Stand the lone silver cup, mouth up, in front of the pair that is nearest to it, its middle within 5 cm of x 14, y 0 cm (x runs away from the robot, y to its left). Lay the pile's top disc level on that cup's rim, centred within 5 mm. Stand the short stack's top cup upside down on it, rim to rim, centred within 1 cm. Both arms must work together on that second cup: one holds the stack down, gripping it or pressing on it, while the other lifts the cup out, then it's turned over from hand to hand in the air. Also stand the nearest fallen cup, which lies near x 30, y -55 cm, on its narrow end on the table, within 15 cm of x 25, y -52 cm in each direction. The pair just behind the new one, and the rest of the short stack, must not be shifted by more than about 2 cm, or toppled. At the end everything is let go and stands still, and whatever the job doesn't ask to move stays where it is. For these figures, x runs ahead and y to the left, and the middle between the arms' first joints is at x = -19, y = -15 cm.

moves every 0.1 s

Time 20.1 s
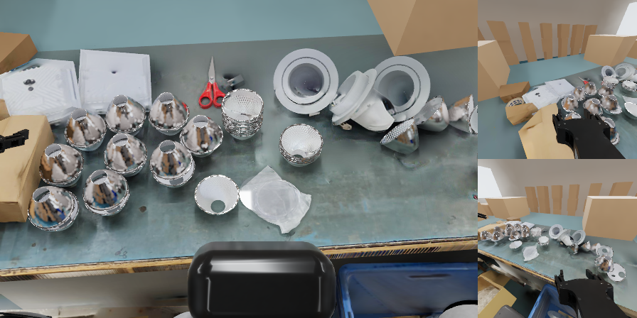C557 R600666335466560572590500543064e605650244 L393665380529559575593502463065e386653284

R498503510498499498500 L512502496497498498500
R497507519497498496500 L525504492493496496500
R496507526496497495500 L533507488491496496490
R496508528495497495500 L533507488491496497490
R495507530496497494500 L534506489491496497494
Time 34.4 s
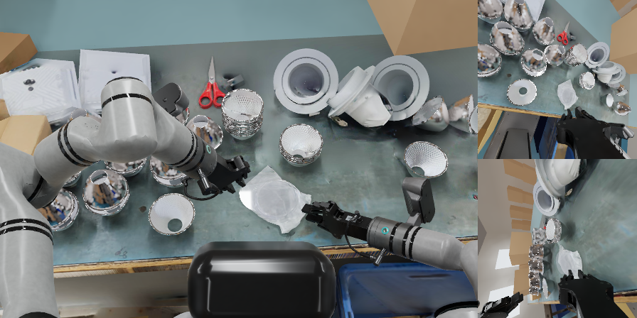C557 R529708357427547550539588474020e592674264 L496677355536590523584458535019e424633333

R487516499500501502500 L506527512494492506521
R488512502 L507530514493490507517
R491509502 L506525511494492506511
R492504503 L507525511494493506518
R492501505 L507529514493491507517
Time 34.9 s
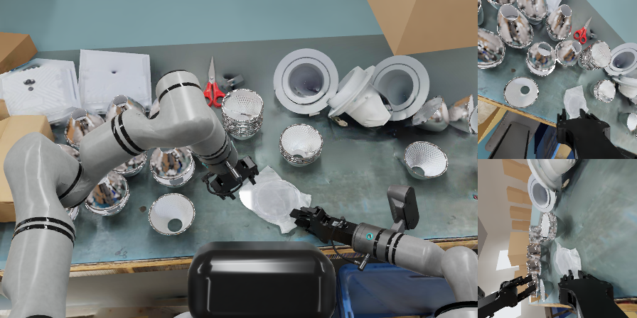C557 R524713358427546551537589473020e587677264 L498691362521596516580473553047e435635335

R492499505 L507526511494493506511
R495499503 L506524509496495504513
R498499501 L505523508497496503511
L504522506497497503507
L504517505497497502500
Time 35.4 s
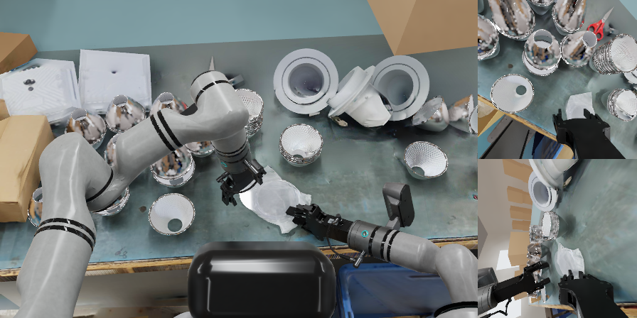C557 R522712359427546551537589474020e587678265 L500703367513599511577483562063e444636335

L503513504498498501500
L502511502
L501510501
L500509501
L499507501
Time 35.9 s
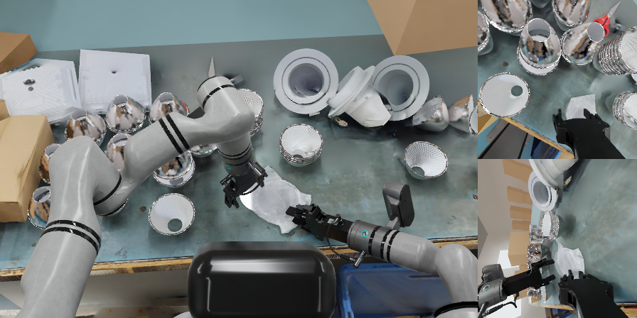C557 R522712359427546551537589474020e587678265 L501708368513599510576484563063e446638334

L500506501
L499507501
L499507500
L499506500
L500504500
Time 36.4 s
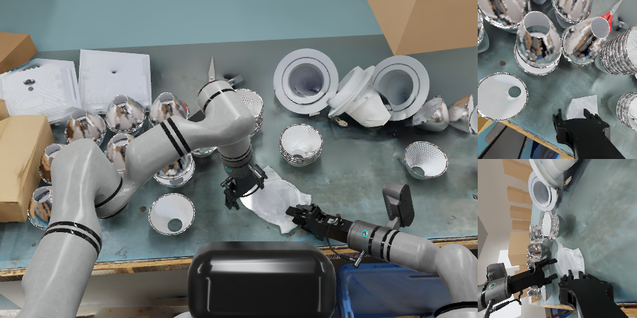C557 R522712359427546551537589474020e587678265 L501710368513599510576484563063e447639334

L500502500
hold
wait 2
L499503500
L499504500
L499505500
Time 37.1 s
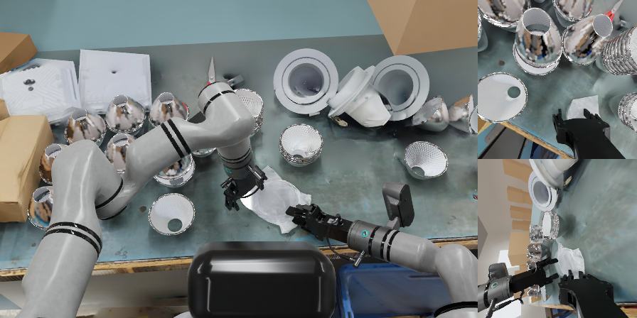C557 R522712359427546551537589474020e587678265 L501712368513599510576484563063e447640334

L500504500
L499504500
L499504500
L499505500
L500505499
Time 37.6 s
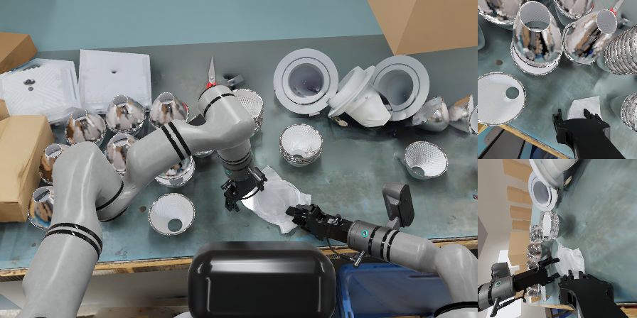C557 R522712359427546551537589474020e587678265 L501713369513599510576484563064e447640334

L499505499
L500500500
L500500500
hold
hold
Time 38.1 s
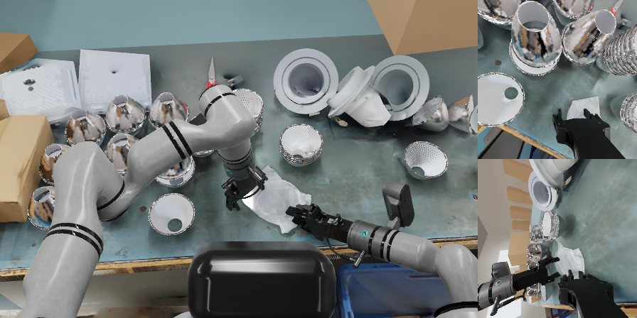C557 R522712359427546551537589474020e587678265 L502713369513599510576484563064e447640334

L500502499
L500504499
L500504499
L499504499
L499503498
L498503498
L498503498
L498503498
L498503498
L498503498
L498503498
L498503498
L498503498
L498503498
L503503494
L507503490
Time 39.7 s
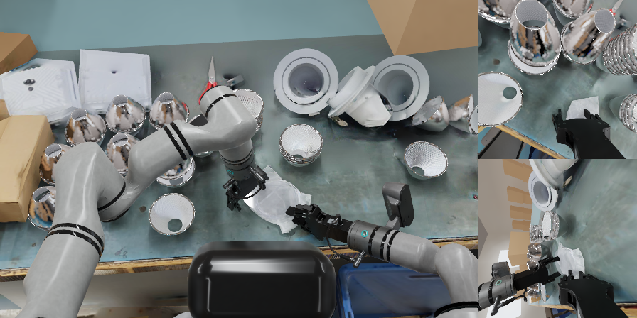C557 R522712359427546551537589474020e587678265 L503713369513599511576483563064e448641334

L509503487
L510503485
L509503485
L510503485
L509503486
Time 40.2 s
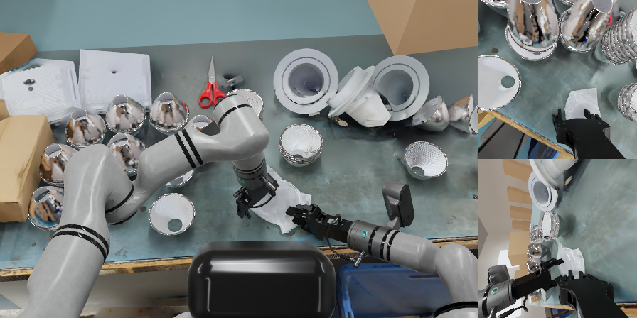C557 R522712359427546551537589474020e587678265 L508713365513598511576483563065e451641333

L510503485
L510503485
L510503485
L509503485
L509503485
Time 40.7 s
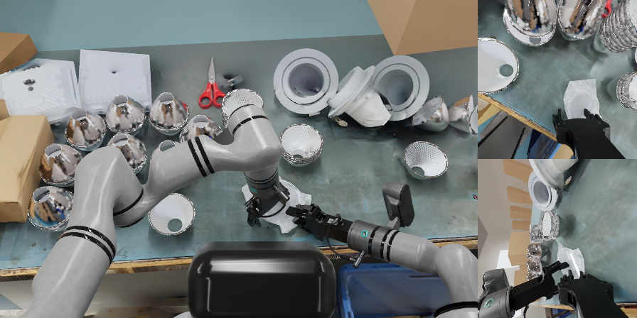C557 R522712359427546551537589474020e587678265 L513713360513598512575483563065e454642332

L505503489
L502503492
L500490493
L500477493499501500500
L492460497504505496487
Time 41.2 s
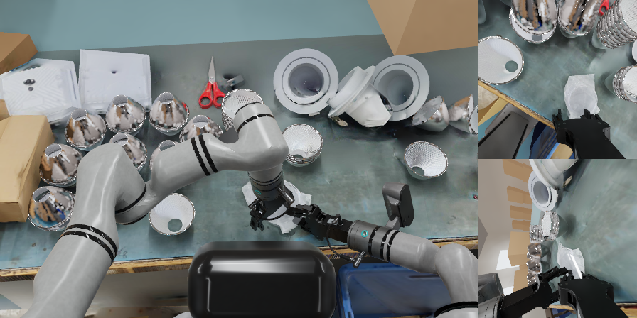C557 R522712359427546551537589474020e587678265 L514707356514598511577482561063e453640333

L482452499508508493487
L471452500509510492475e450488507
L468453499509511491482e448488503
L468454499509511492475
L469456499509510492483
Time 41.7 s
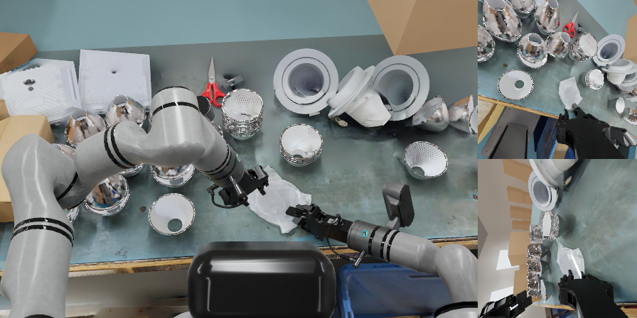C557 R522712359427546551537589474020e587678265 L502683354533592521583462539028e432635335

L476466499508508493482
L480476500506505496490
L489488499502503498495
L495496500
hold
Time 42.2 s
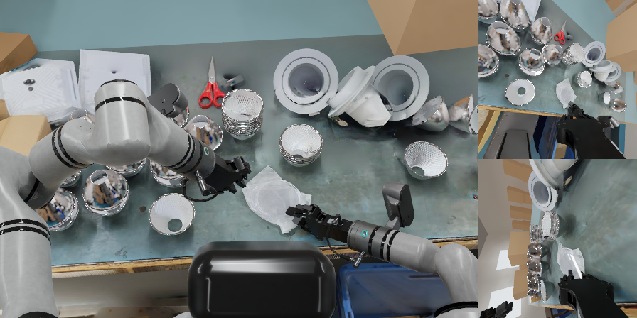C557 R522712359427546551537589474020e587678265 L496674354540589524584455531015e422633333

hold
hold
R500498500503501504492
R500495500505501507492
R501494500506501511490
R499492501508501513494
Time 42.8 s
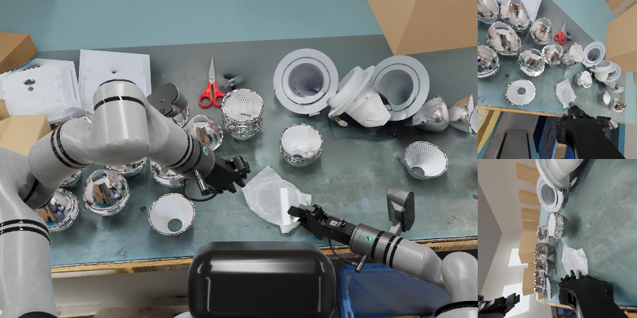C557 R522710360423533554528595483009e583679262 L496674354540589524584454531015e422633333

R499494500504501510490
R499496500501501506494
R500498500501500502500
R500498500501500502500e505498500
R487487496503494505500e507498507
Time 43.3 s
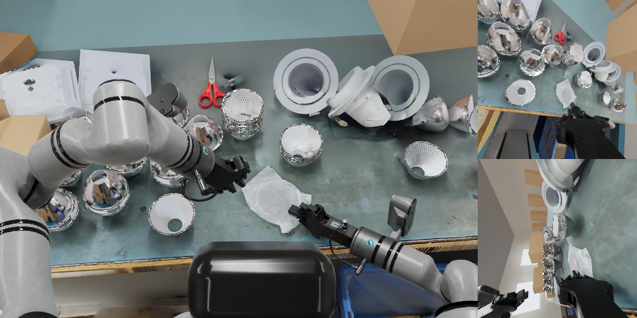C557 R521707360420522555518597487002e580681262 L496674354540589524584454531015e422633333

R475477492504489508499
R466481489504490507499
R465492489503494504499
R467497489502495503499
R468498491501496503499e494502501
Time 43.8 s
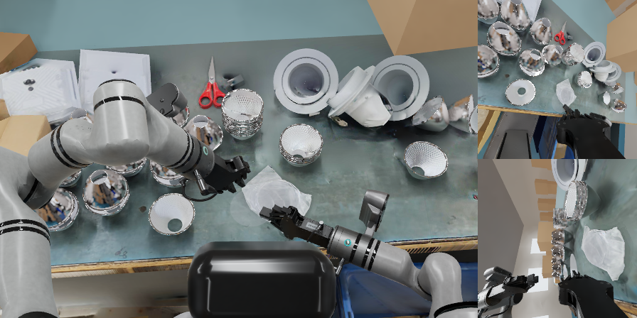C557 R504701355411512545510599494002e578682266 L496674354540589524584454531015e422633333

R466499491501497503499e495502501
R468498491501497502499
R471499492501497502499
R475500493501498502499
R479500494501498501499e500500503
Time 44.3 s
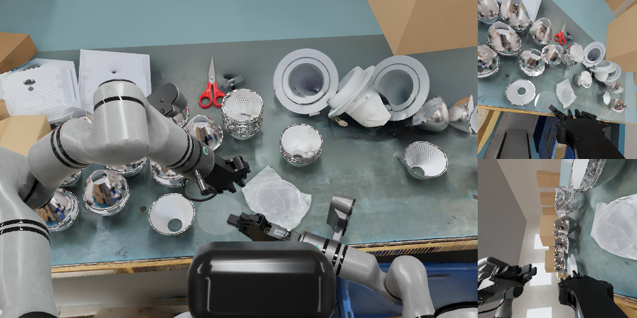C557 R489700350409508540507600496002e574684266 L496674354540589524584454531015e422633333

R484500495e506499504
R489501497501499500499
R491501497
R492500497500499501499
R493500497e508498506
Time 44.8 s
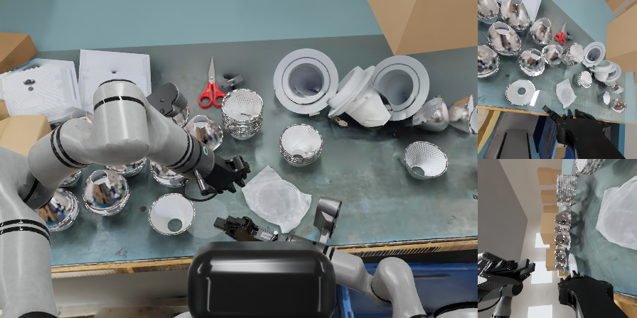C557 R483700349408506539506600497002e574684267 L496674354540589524584454531015e422633333

R494501498e511497507
R497502499500499500499
R497501499
R495501498
R495500498
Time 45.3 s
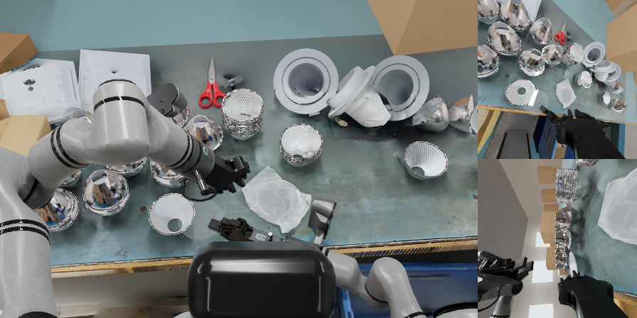C557 R481700348408506538505600497002e576683269 L496674354540589524584454531015e422633333

R497500499e506498504
Re507498504
R502501500
hold
hold
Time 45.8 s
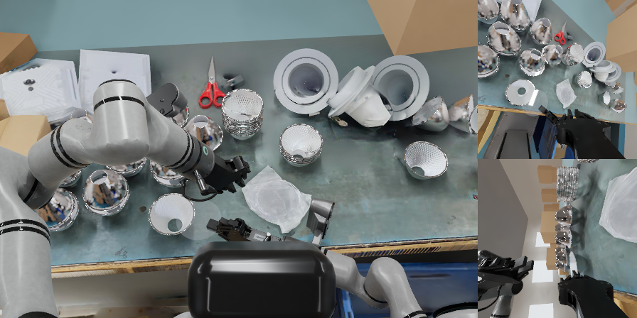C557 R481700348408506538505600498002e577683270 L496674354540589524584454531015e422633333

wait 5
R488503503
R476505506
R476504505
R483504504
R492503503500500500514e502499510
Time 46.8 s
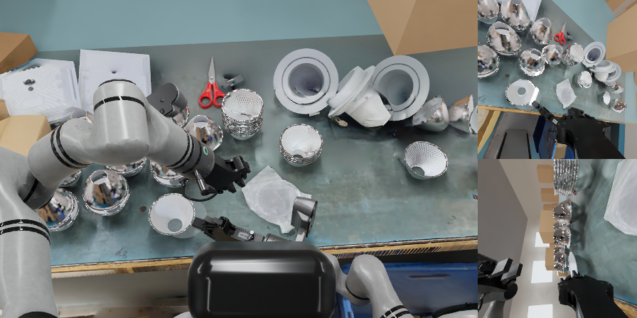C557 R473702350408506538505600498003e573684273 L496674354540589524584454531015e422633333

R497500501500499501512e508498509
R504501500500499500510
R505502498
R514500494
R522500491
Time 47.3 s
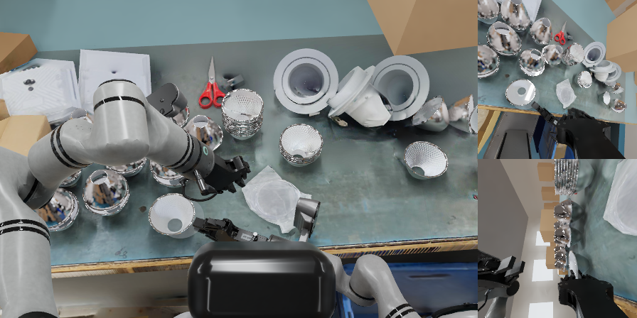C557 R476702349407505537505600498013e578682275 L496674354540589524584454531015e422633333

R518501495
R507503500497501492495e530487511
R501503503494501484495e549473537
R501503504495500480489
R496501500498497483493
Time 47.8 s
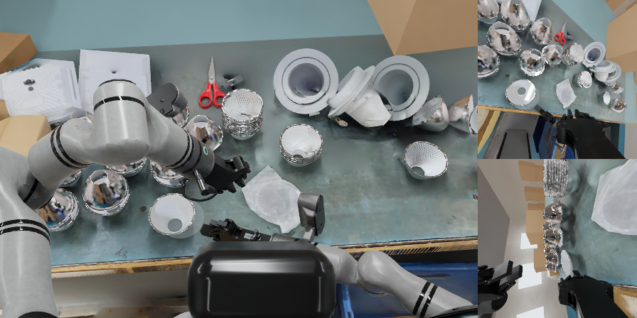C557 R477704346410527535523596484001e594671290 L496674354540589524584454531015e422633333

R503499507502498487500
R503497515504500492500
R496498513502501497500
R489499504e491502507
R489500503e492506503
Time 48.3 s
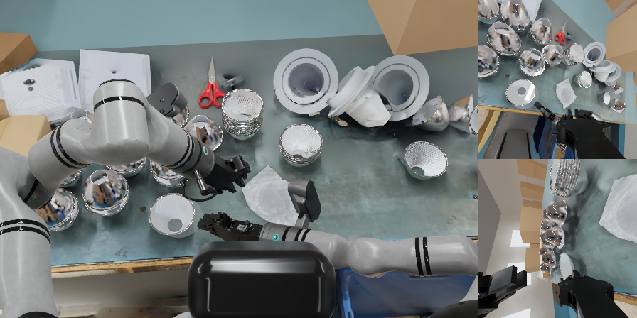C557 R475704350413535536533594488000e595653315 L496674354540589524584454531015e422633333

R492499502
R494500501
R494500502
R494500502
R494499502
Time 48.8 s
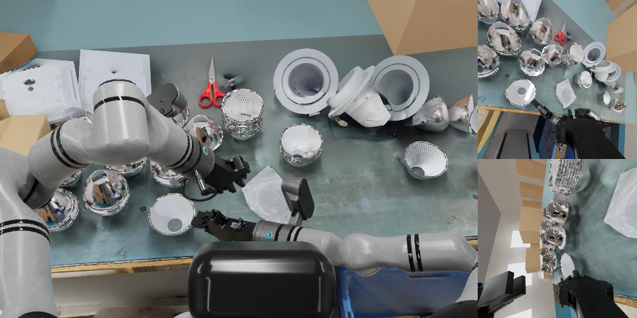C557 R473704351413535535532594487000e592654316 L496674354540589524584454531015e422633333

R494500502
R494500501
R496500501
R498500500e499504497
Re500505497
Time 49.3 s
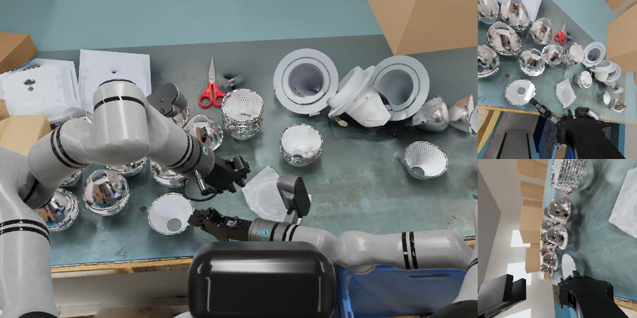C557 R471704352413535535532594488000e591654317 L496674354540589524584454531015e422633333

hold
hold
hold
R510499497501500500514 L502501503500498500500
R522498495502500499506 L504501506
R530500501508499496507 L508501508499497499500
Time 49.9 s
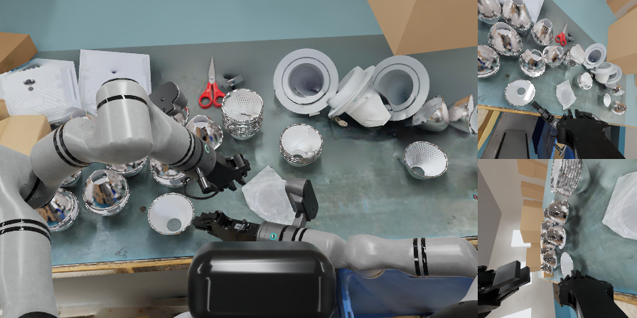C557 R476703350413534536533594491007e596654312 L496674356539589525583455533015e423633333

R532500509515497493500 L510501510499496499500
R532501511517496491508 L511502512499494499500
R531502511517496491507 L513502513499494499500
R531502511517497492511e514514461 L514502515498494498500
R532504511516497492508 L515502516498493498500
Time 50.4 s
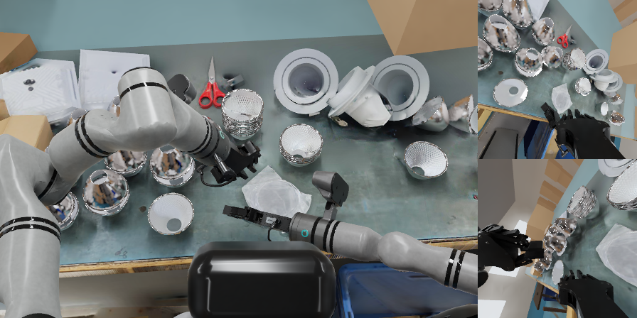C557 R492702357416535541546586523017e604657298 L501676363538589526577454544015e428632334

R530503509514497493511 L514503516498493499500
R529503509515497492508 L515502515499493499500
R528502508515497492511 L515502516499493498500
R529501510516496492508e495513473 L515502516498494498500
R529501510516497493511e493513476 L514503516498493499500
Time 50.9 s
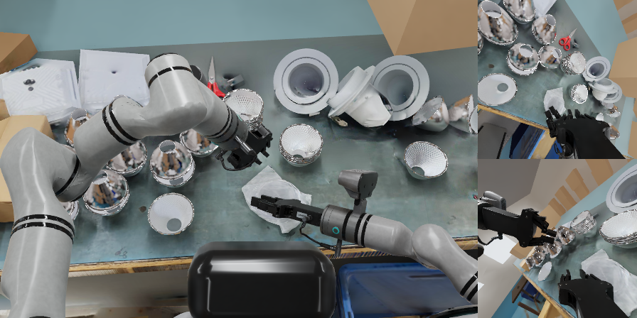C557 R507702362418534546556566551033e604664283 L508677371536589528569454556015e435631336

R528502509515497493508 L515503516499493499500
R527502511515497493511 L516504516498493499500
R528503515516497492508 L516505516498493499500
R528505516515498492511 L516507515499494499500
R528506518515498492507 L515510514499495499500
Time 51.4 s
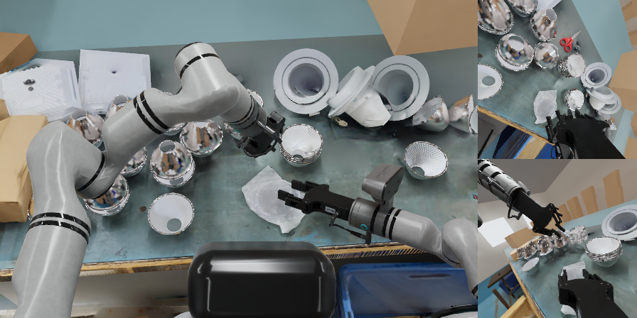C557 R522704370421533551561538570049e601668278 L514680380534589530560455566015e443630336

R526509520514499492510 L512512510
R524510522513500492507 L510512506
R515506516509500495500 L506509503
R512505514507501496506 L504507502
R511506514508500495505 L504506502
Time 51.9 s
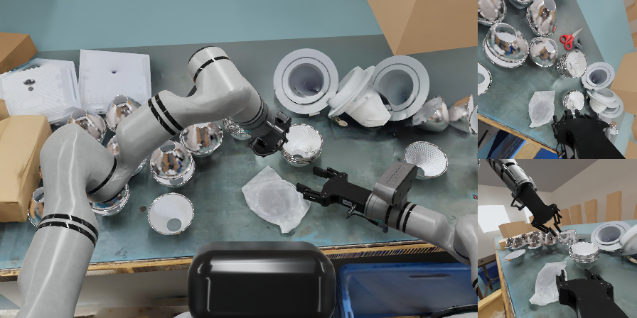C557 R533709379425532558564515575060e598671280 L517684383534589530559455567015e447631336

R511506514507501495500 L503507501
R507504511505500497500 L503505501
R506503509504500498500 L502504501
R505502508504500498500 L502504501
R504501506503500498500 L502504500
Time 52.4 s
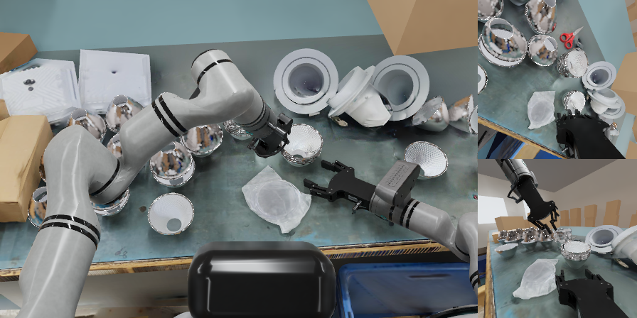C557 R537712384427532561566505575061e596672282 L518686383534589530559455567015e447632335

R503501505502500499500 L502504500
R503501505502500499500 L501503501
R502500504502500499500 L501503501
R502500504503500499500 L501503500
R502501504 L501503500
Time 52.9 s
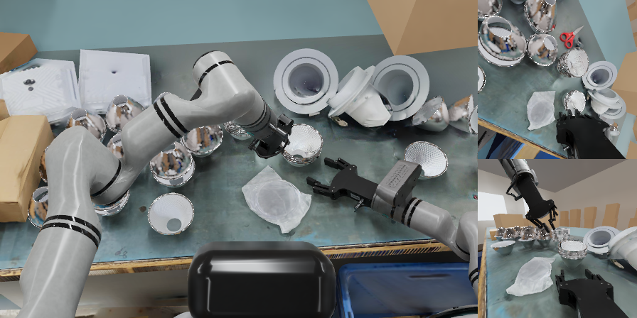C557 R539713386428532562566501575061e595672283 L519687384534589530559455567015e448632335

R501500503 L501502500
R500498502 L501502500
R499498501 L501502500
hold
hold
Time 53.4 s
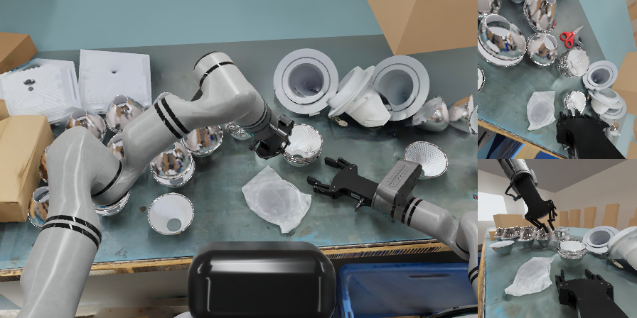C557 R539713386428531562566501575061e595673284 L519687384534589530559455567015e448633335

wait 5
R493502507 L502505502
R487504512 L503508503
R487503509 L503507501
R490503507 L503507502
R491503507 L503509503
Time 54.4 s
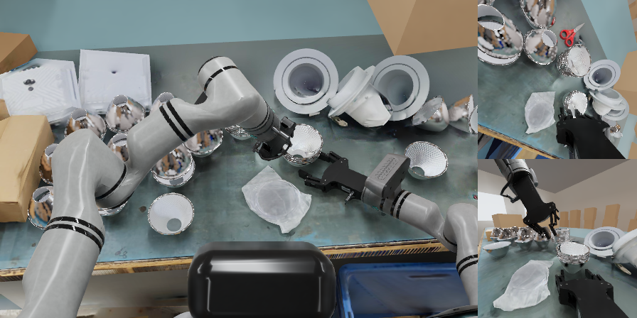C557 R534713391428531563566500575061e592673288 L520691385534589530559455566015e449634335

R490503507 L503509502
R492503506 L503507501
R496502503 L501504501
R496502502 L501503501500499499495
R496502502 L501503501500499499495
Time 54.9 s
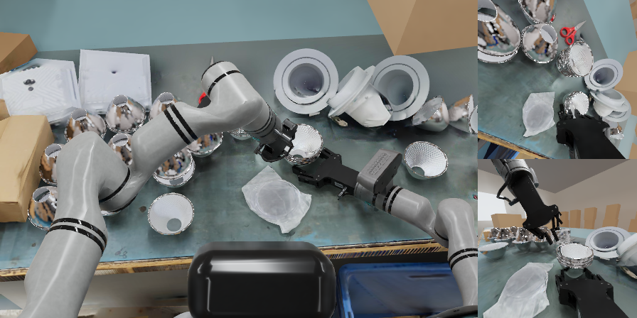C557 R531714393428531563566500575061e591674291 L521693386534589531559454566012e450635335

R495502502 L500504501
R496502502 L501503501
R496502503 L500504501
R496502503 L501504501
R497502501500500499488 L500502500
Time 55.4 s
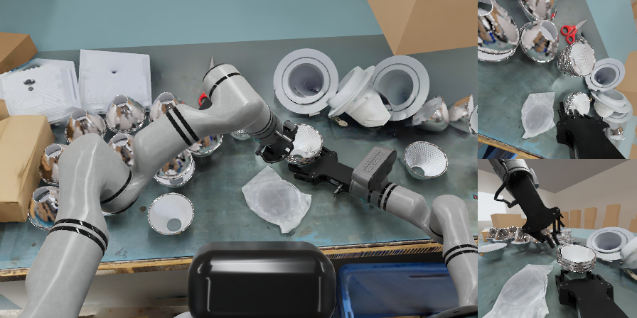C557 R529714395428531563566500575059e590674293 L522695386534589531559454567010e451636334

R499502499500500499488
R500501499500500500492
R501502499499500500494
R501502499499500500494
R501502499500500500494
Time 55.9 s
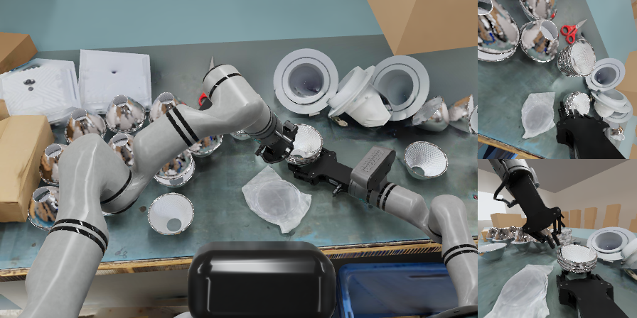C557 R529714395428531563566500575056e590674293 L522695386534589531559454567010e451636334

R501501499500500500504
R500501500
R500501500
hold
L501505502
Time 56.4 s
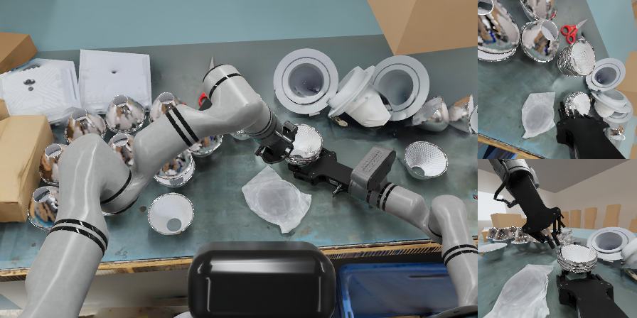C557 R529714395428531563566500575056e589674293 L522695386534589531559454567010e451636334

L502511504
L503511503
L504508501
L504506502
L504505501
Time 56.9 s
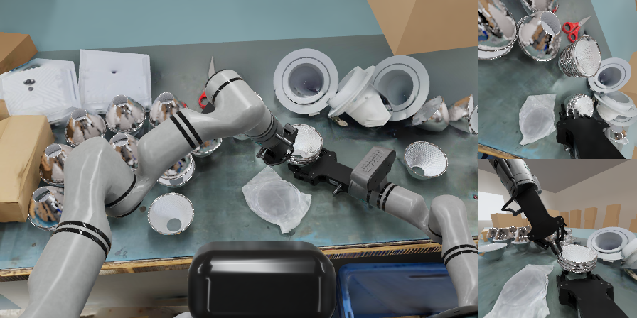C557 R529714395428531563566500575056e589674293 L523699388534589531558454567010e452638334

L503503501500501500490
L502501500500501500490
R500498500 L502499499
R500497500 L502499499
R500498500 L502499499
R500498500 L502500499
L502500499
hold
L501496500
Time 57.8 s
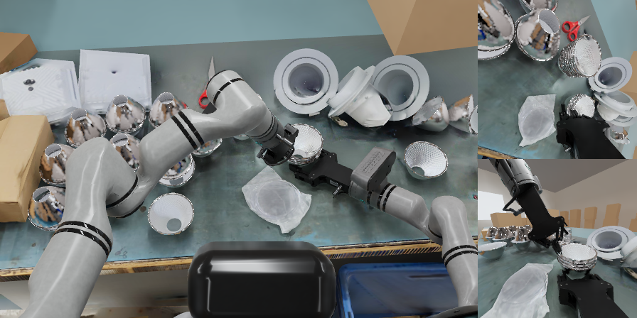C557 R530714395429531563566500575052e589674292 L523700388534589531559454567003e453637334

L501493500
L501479499
L500466500
L499464502
L498469503
